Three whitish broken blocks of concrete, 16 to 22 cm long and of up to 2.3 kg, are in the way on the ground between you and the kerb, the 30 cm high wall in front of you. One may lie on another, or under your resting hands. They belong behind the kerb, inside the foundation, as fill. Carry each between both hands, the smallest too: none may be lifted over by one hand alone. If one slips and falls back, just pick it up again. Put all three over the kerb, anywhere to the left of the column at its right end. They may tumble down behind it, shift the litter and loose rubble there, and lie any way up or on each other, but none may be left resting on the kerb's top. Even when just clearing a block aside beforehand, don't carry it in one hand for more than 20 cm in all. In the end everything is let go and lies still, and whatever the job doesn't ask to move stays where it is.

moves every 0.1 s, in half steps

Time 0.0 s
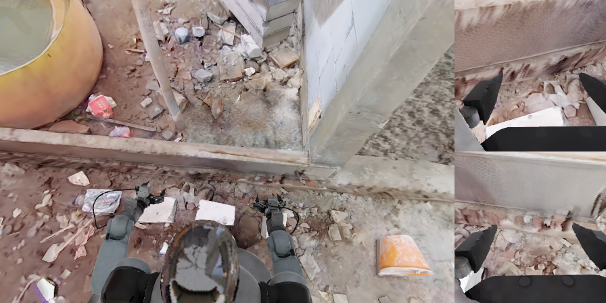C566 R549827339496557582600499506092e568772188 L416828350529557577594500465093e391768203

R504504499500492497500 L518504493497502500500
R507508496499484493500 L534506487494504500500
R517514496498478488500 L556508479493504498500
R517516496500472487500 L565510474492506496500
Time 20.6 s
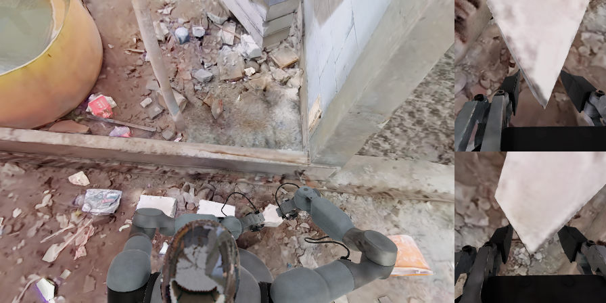C566 R574862320488599500466496594053e618732258 L547865315556578527538506408051e421773290

R486500502 L525480489499504493500
R486500502 L525480489499502493500
R486500502 L525480489500502494500
R486500502 L525480489500502494500
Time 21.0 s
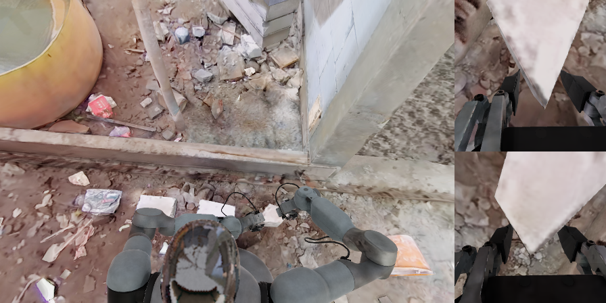C566 R574862320488599500466496594053e618732258 L547865315556578527538506408051e420773290

R486500502 L525480489499502493500
R486500502 L527480488499502493500
R486500502 L527480488499502493500
R480480514503500503500 L524458501500504494500
R477460525505500506500 L523436515503504495500
R472432544511500507500 L518410534509504495500
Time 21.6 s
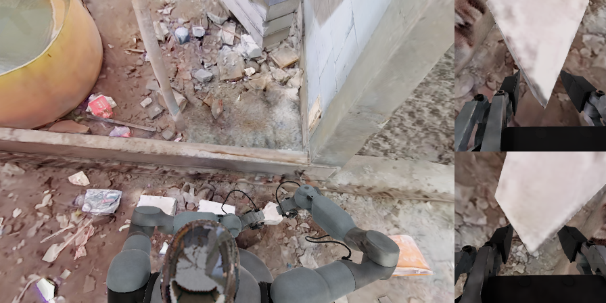C566 R574857323488599502467494594053e619730258 L547860318555578529537508407051e419771293

R471416553511500507500 L516396541509506495500
R470404557511502507500 L513384547510506497500e485448554
R468396558514502507500 L512378548513506497500e486440561
R467392554514500507500 L510374543513508497500
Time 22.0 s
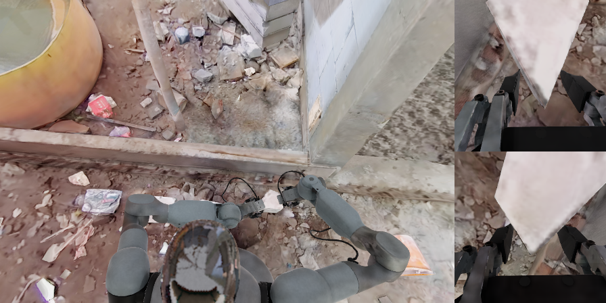C566 R572839334486599510470486594053e621724256 L544841329554577534535516408051e415761302

R467392548514500507500 L511374538512508495500
R470390551514500507500 L511374541512506495500
R470390554512500505500 L512374542510506497500e493426553
R470396564512500505500e498498510 L513380552510506497500e496406564
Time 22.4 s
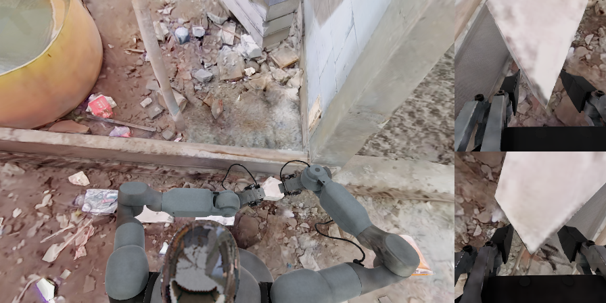C566 R570818344485597518472478594053e623719255 L542820340554576538532523408051e412749310

R470402573514500507500e494504518 L510386562513508497500
R469418581511500507500 L510404570512508495500
R470430588509500505500 L509416576510506497500e502412540
R471446587509500505500 L512432573509504498500e510414536
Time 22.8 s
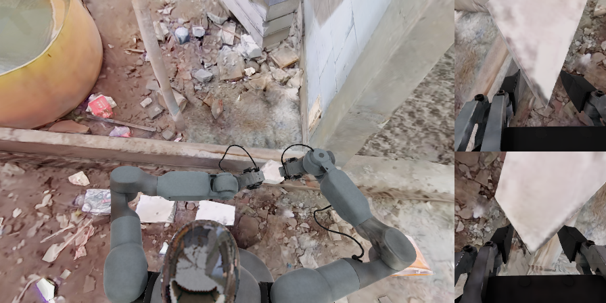C566 R568802360484595525474472592053e621719261 L540804356554573542529530409051e410733319

R473458580509500505500 L515446568507506496500
R476472567507500505500 L519460554505506496500
R476474570507500505500 L518464555506504495500
R477476575507500505500 L519464560506506495500e521438522
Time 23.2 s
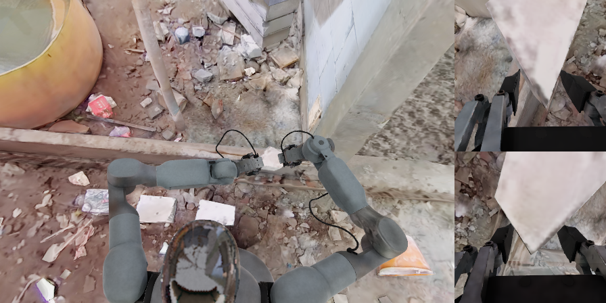C566 R567797373483594529476468592052e617720270 L539799370554572544528534410051e411723322

R475478573507498505500 L521466559506506495500e526430522
R475482576508498504500 L520470561506506498500
R475488576508500504500 L520478561506506498500
R474490574507500505500 L519478560505506496500
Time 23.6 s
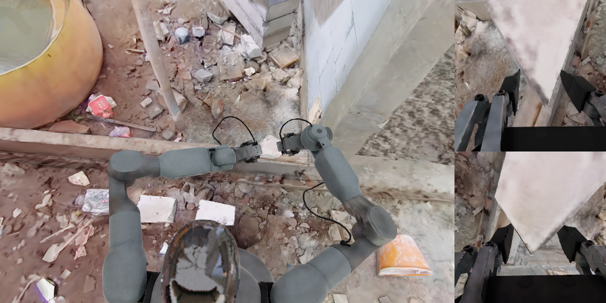C566 R566795387483593533478464591052e612721279 L538797385554571545526537411051e415714325

R475494576507500505500 L522482560506506495500
R473498580508500504500 L523486564506506495500e535480510
R473500577507500505500 L523490559505506496500e536484509
R472508576507498505500 L522498557505506496500
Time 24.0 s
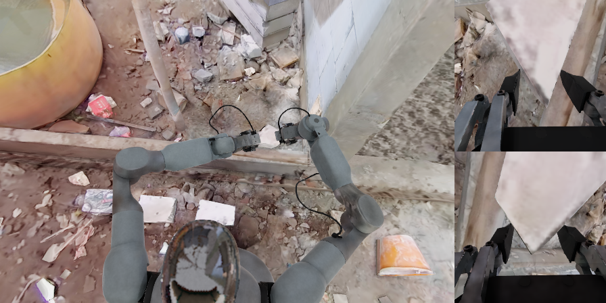C566 R565796402482591536479460589052e604723288 L537797399554570547524541412051e420712326

R472516576505500503500 L525506557505506496500
R471522569505500503504 L524514550505506496500
R470532564505500503500 L525522545503508495500
R469540560 L526532541503508495500
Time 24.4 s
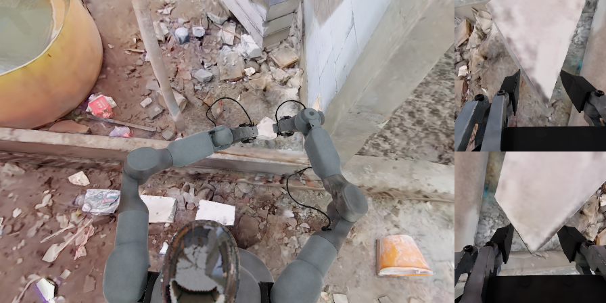C566 R564802414483590539481458589052e595725296 L536803412555568548522544413051e427716327

R468544555505500503500 L527536538502506496500e546546495
R469548547 L529540528502508496500e548552491
R468552543 L529544522499506493500
R471540534503500503500 L526534515499504496500
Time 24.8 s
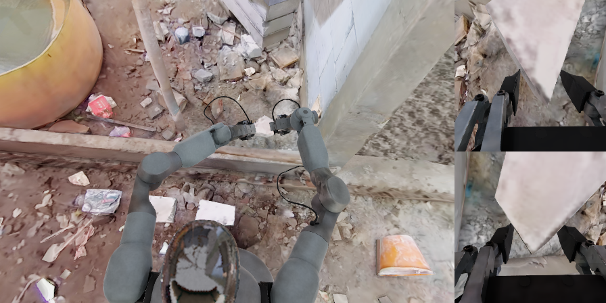C566 R564812422484590541482457588052e584728303 L535814421556568548521545413051e435724325

R475530523 L524524506499504496500
R505510519503500503540 L499510493499504496540
R533500517501500502540 L472506479499502496540
R540472511496502501532 L469482482493500501533e449494501
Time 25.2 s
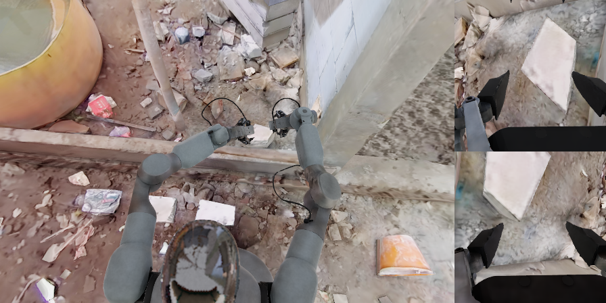C566 R564814425481589541482456588084e577727307 L533815420558567547520544412083e434725325

R540454501489504499514 L477462488487500503514e463482502
R518440487479504500500 L499432480477500501500
R511434475469504500500 L493430470469498503500
R514458486482504500500 L491456484482498500500
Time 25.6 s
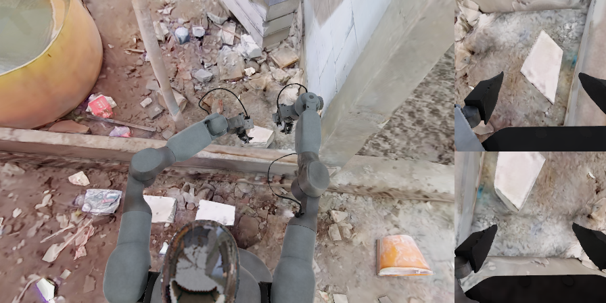C566 R564802423480594528481469593092e566718314 L533802415557574536519531407092e429719326

R523486493493508498500 L493490498
R531510490496506498500 L489516496
R516508494 L490512498
R510504497 L490510501
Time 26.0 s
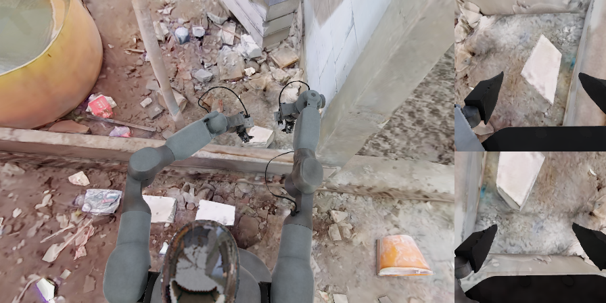C566 R566802422480594526483470594092e561716316 L533801415558574535519530406092e429718327

R512504498 L490510501
R512502498e510502497 L492510499
R509502498e510502497 L494506500
R507502499 L496504501
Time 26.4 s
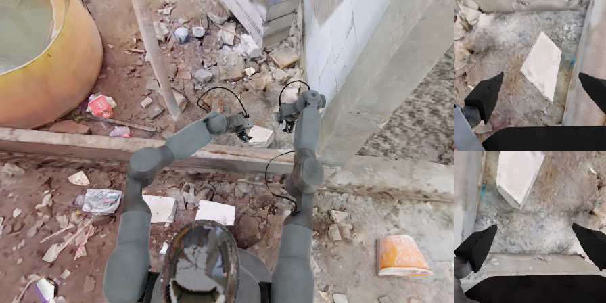C566 R567802422481595526484470594092e561716316 L532802415557574535519529406092e429718327

R506504498
hold
hold
hold
R489496481500504503500 L487500485500504503500
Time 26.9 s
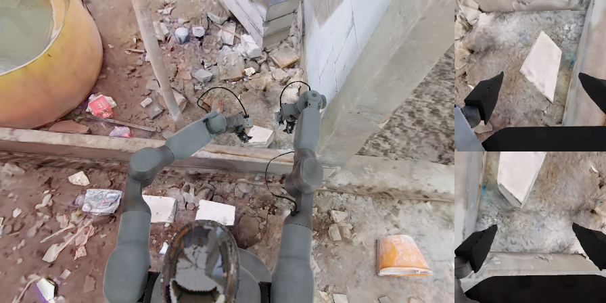C566 R567802421481595525485472595092e564717314 L531803414557575534519529406092e428718326

R479490463501510507500 L476500471501510504500
R471494446505514509500e684552408 L465500462501514504500
R456502422505512512500e665552401 L467500455500516503500
R438504414502510514500e623542410 L464502452501518504500
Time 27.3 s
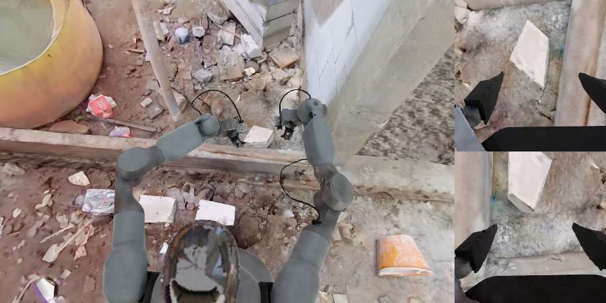C566 R565802415479594528496471596092e586723304 L524804408558576530511529405092e420716326

R439508418500510513500 L464502452501518504500
R451512429499510511500 L464504452501516504500e451498489
R457516434499512511500 L466506453501516504500e454502486
R462520436498512510500 L467508452500518503500
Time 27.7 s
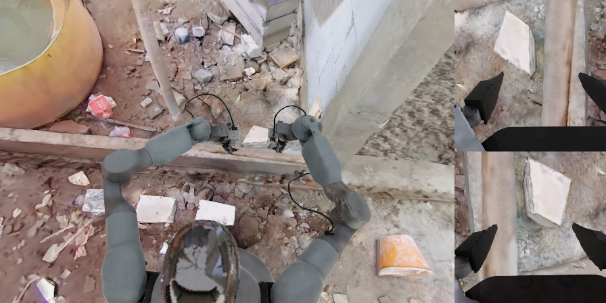C566 R556805400474592530508471595092e599729291 L516805399558578524499530405092e410714324

R463522434498512510500 L467510452500518503500
R463520437498514510500 L463512456500516506500
R466522435498514510500 L464512454500516506500
R463524437498512510500 L465514456501516504500
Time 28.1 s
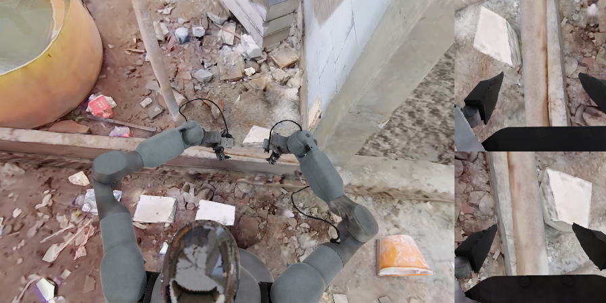C566 R548810386471590531521474594092e606734280 L508809389558580516486529405092e402713321

R466526435496512508500 L463518456501516504500
R464526436495514507500 L465520456500516503500e469508485
R466526437495514507500 L467520457500516503500e470510483
R466526437497512505500 L467522457500516503500
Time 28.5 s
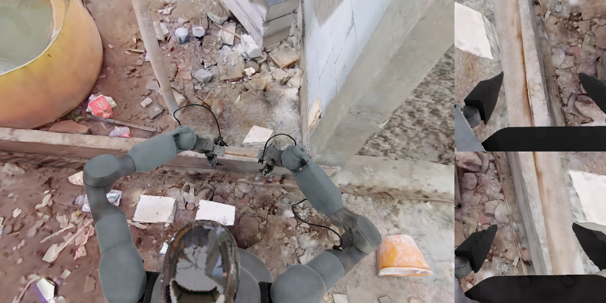C566 R541815373470590532532478592092e609738272 L500813380557582509474528408092e396713318

R468528438497514505500 L467522457501518504500
R466530437497514505500 L464528457501516504500
R467530436495514504500 L465528459501516504500
R476532437494512500500 L468530459500516506500
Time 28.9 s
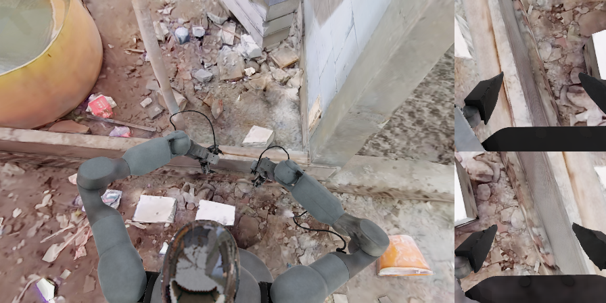C566 R534821362469589533544482588092e613733269 L492819372555584503463528411092e392713316

R484534438496512495500 L468534459498516504500
R477538433496512498500 L467534460500516503500e484516487
R474534435494512500500 L465538462500516506500
R473534437494514500500e494480521 L472536464498516504500
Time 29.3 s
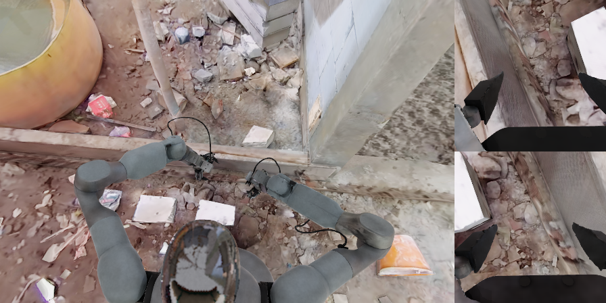C566 R529828350473590534553485583092e615724272 L486826364552585496452526416092e389716314

R471534441496512498500 L473536465501516504500
R467536439496510498500 L467542467501516504500
R466538437493512498500e484518516 L470542468500516503500
R466540437493514498500e481518521 L470542470500514506500
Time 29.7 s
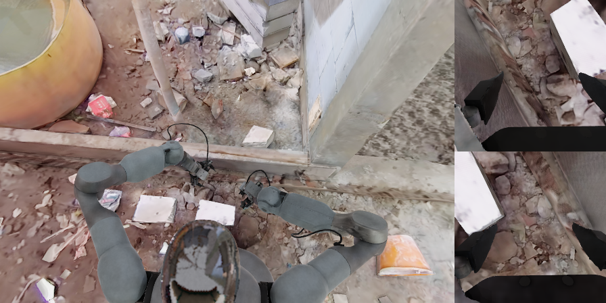C566 R524835338479592534561486578092e612727275 L480834357549587490442524422092e389718313

R467538442495514497500 L470544470500514506500
R468540440495512497500 L476546471501516504500e500526494
R467542439495512497500 L474548472501516504500e502528493
R468542443496514495500e468532524 L477546472500516503500
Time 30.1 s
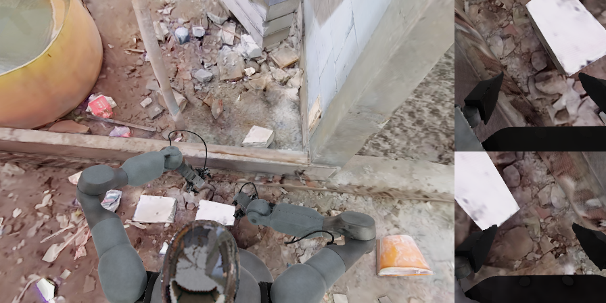C566 R518843327485593533569486571092e608735277 L474844350545588485432522430092e389722312

R465544443497514497500e462528532 L476548478501516504500
R471544446496512495500 L478550477500514506500
R475550445495514494500 L478550477500514506500
R477550454496514495500 L482546481500514503500
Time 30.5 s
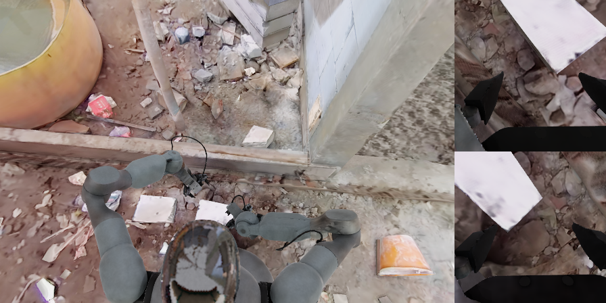C566 R512852316492594532575485564092e600742282 L469854345540589480424520438092e392726313

R480542464497512497500e459522529 L484540484500512503500
R488534473499510496500e463508534 L487532490501510504500
R495520488 L493518495e502516496
R498520491497504497500 L496516495500504500500e500516494
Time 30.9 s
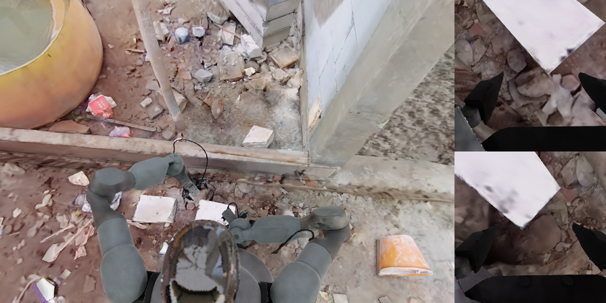C566 R510858311496595532578484560092e594746286 L467860343537590478420518442092e394729313

R499522493497506497500 L496516495500504500500
R496520493e479506515 L493516498
R496516493500504497500e481500518 L497512497500504500500
R500514497 L496512495501504502500
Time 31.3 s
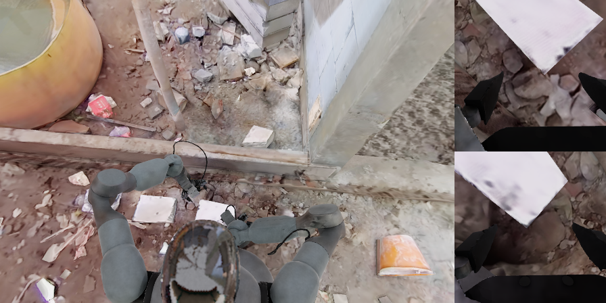C566 R509861310498595531580483558092e591747287 L466862342536590477419518444092e395731313

R497514497500504500500 L499510498501504502500
R500516494499504498500 L499510496500504500500
R498516494499504498500 L497510497
R499510498 L497508500
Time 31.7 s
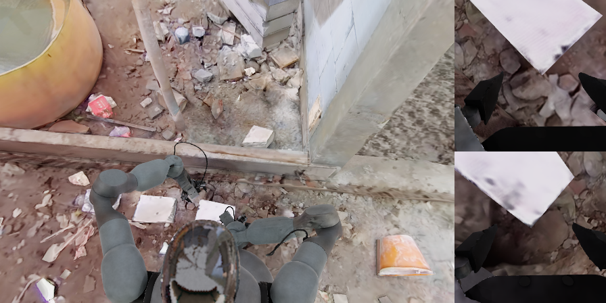C566 R508864309499595531581483556092e589749288 L465864341535591476418517445092e396732313

R503504500e494496508
Re495494509
hold
hold
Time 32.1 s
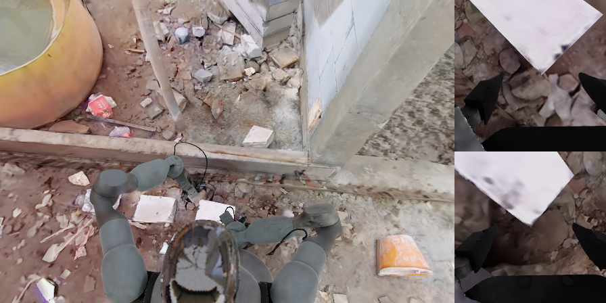C566 R509864309499595531581482556092e588748288 L465865341535591476418518445092e396732313

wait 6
R497530503500500500493 L505528493500502500492
R494558505500500500493 L508558488500502500492
R497574503500502497495 L507574481498502501493
R497558505 L501560486
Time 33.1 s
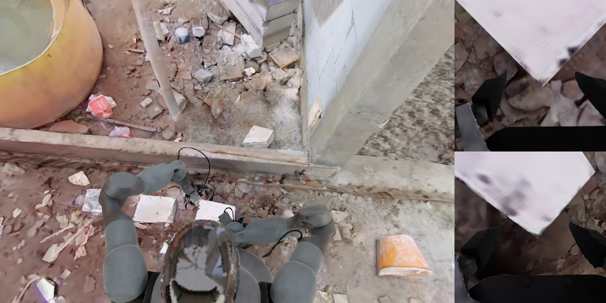C566 R507875310500595531581482555086e584753289 L468875339535590475417518447084e401739313

R493542511 L502544490
R493524514500500500492 L502526490501498502492
R492516512500500500492 L504516486500500500492
R491506511500500500485 L508506485500500500485
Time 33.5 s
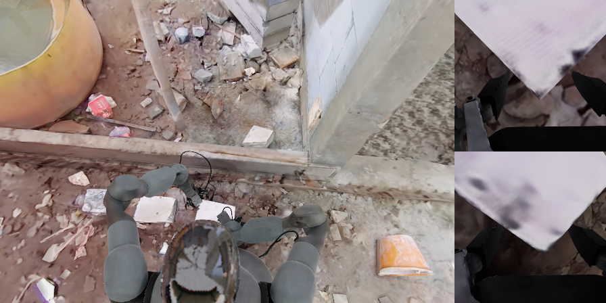C566 R505879312500595531581482555078e580755289 L469880337535591476417518447076e404743312

R489500512500500500485 L511502485500500500485
R491498508501500502485 L512500487499502498485
R486496509503498503485 L511500491499502498485e498508494
R483492511503498503492 L511498488499502498485e498508494
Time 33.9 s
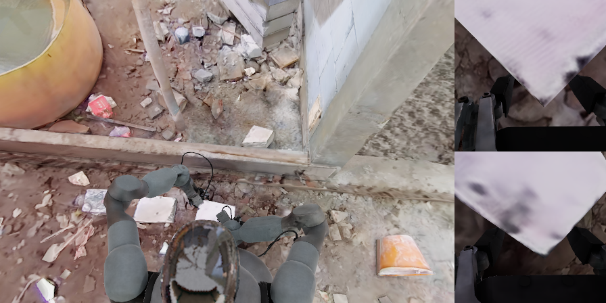C566 R505879313500595531581482555072e579756289 L470880336535591476417518447064e404743312

R479490512503498503492 L515498487497500497485
R477488516504498505492 L519496489497502497492
R474486519504498505490 L522494489499502496492
R474480519504498505490 L524488491499502496492
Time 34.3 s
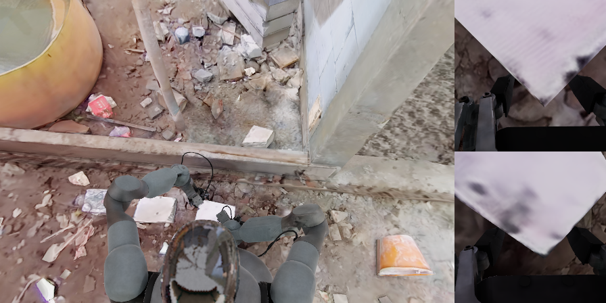C566 R505879313500595530581482556071e579755290 L470880336534591477417518448064e403743311

R474476519505498506490 L524482491
R476460521505498506490 L522466492498500494490
R481446524505500503490 L528452492499500493490
R490424532507498502490 L534428500501498492490
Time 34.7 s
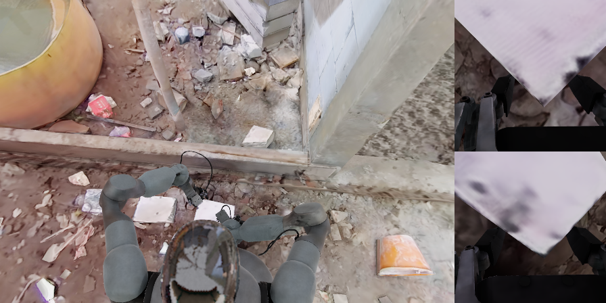C566 R504874313500595530581482556071e581753291 L469875337534591478417518447063e399739311

R495410538510496502490 L537412503502496490490
R504392551514492498490 L543392514505494488490
R511380559516490497490 L547380518508492488490
R517378567519488497490 L552376524511492485490e444458480
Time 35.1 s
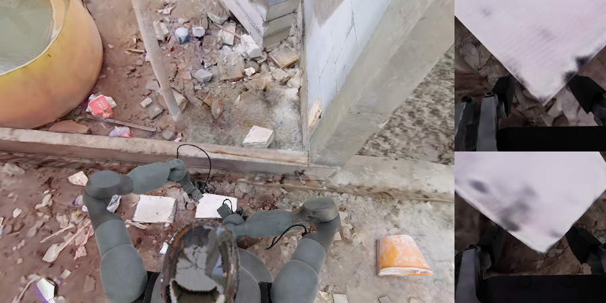C566 R509855320501593536577475559069e588743293 L472856342539591486421524443062e390729310

R521380571519486497490 L556378526513492484490e448468476
R521382571520486496490 L556380526514490486490
R522380573522486495490e528410518 L557378528514490486490
R522380573522486495490e525402518 L556378526514492486490
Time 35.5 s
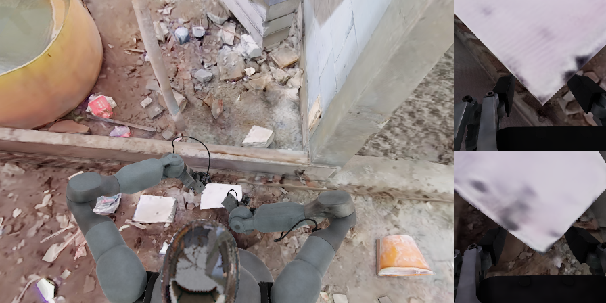C566 R516835331502589546569465563068e595728295 L477836350544590499429535439061e381722306

R523380574522486495490 L556378526514492486490
R522382576521486498490 L556380529515492487490e477482485
R522384579521486498490 L555380532515492487490e483488489
R522388586521486498490e522400492 L558386540515492487490
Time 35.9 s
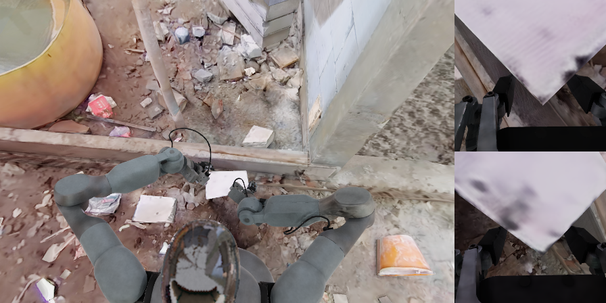C566 R522817342501584554562457565067e602714293 L482818358547587512435543437061e376718303

R521392590521486498490e515396493 L554390546514492488490
R521400600521486498490 L556398555514492488490
R519408604520486499490 L556406560512494490490
R515428595516488500490 L552424553511496491490
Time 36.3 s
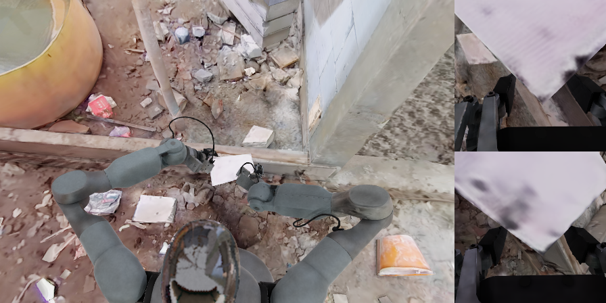C566 R528801360497578562554449567067e605696290 L487801372548584525443551436060e378715305

R511438588516490500490e490436501 L550436550509496492490e523504518
R509446579514492501490e482434507 L549444543506496492490e523508518
R506448584513490500490 L549448545508496491490
R502448587514490501490 L546450548508496491490
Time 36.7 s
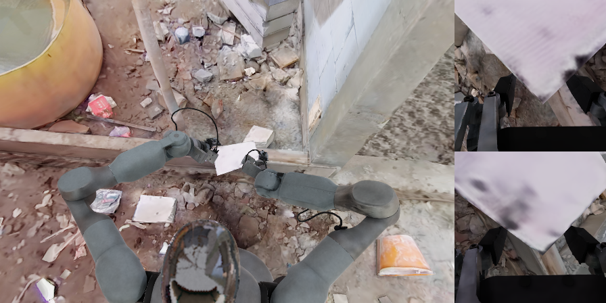C566 R533795373494576565550445567067e603686290 L491795382547583531447555435060e382715309

R501450585514490501490 L547450549509498492490
R501452588514490501490e475458513 L547452552509498492490
R498454591515490503490e470460517 L548456554509496492490
R499454589514490501490 L548456554509496492490
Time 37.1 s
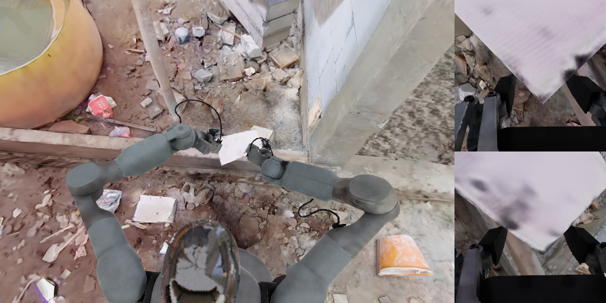C566 R537792387491573568546442568067e600681292 L494792394546581538451558435059e387715313

R497458589514490501490 L549458555508498494490
R494460592515488503490 L548460557509498492490
R492462590515488503490 L549462555509496492490e541512521
R490470587514488504490 L549470553509498492490e544516521
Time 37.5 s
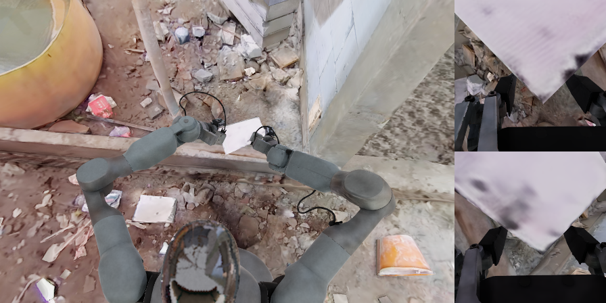C566 R540789402488569571541438567067e597681295 L497789406544578544455562435059e394716317

R488474586514488504490 L552474553509498492490
R487474584514490504490 L552476553509498492490
R486478585514490504490 L552478553510498494490
R484482587515488506490e482536523 L552484553510498494490
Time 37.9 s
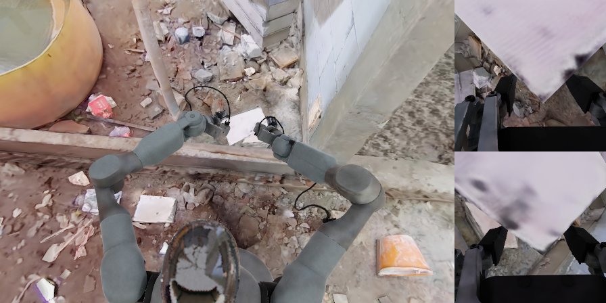C566 R543790416484565574538435565066e593685299 L500790419541576551459565436059e403719320

R484484584514488504490e482542523 L554486551510498494490
R483490579514488504490 L554492549509498495490
R479494581515488506490 L552496550510498494490
R478498579514488504490 L553500547509500492490e559524511
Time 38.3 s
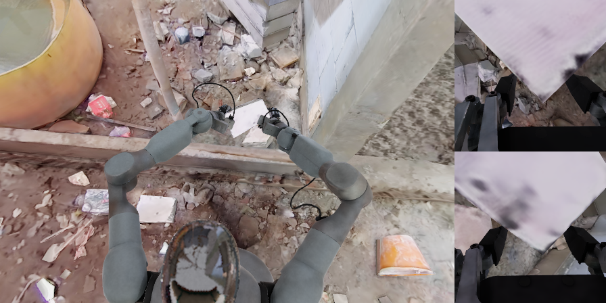C566 R547794430480560577534431563066e589694304 L503794430538573557462569438058e413722323

R477504575512490505490 L553508544508500494490
R477506575512490505490 L556510545508498494490
R475508573514488507490 L556512542509498495490
R473512570514488507490e448578523 L555516537509500495490
